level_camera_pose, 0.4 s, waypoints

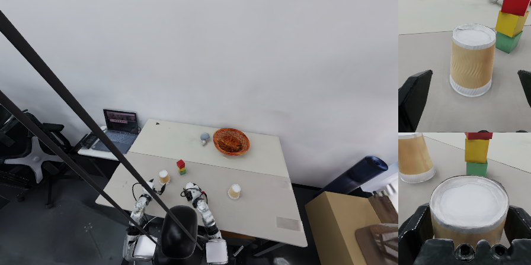R -42 927 426, -47 28 84, 87 0 49, 61. L -227 908 445, 34 26 90, 94 0 -35, 82. Camera 980, 2 72 70, 100 -2 0
R490732357453528584587500549061 L443727361534526590594500465082

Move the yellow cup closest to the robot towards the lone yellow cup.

R490732356453528584587500549082
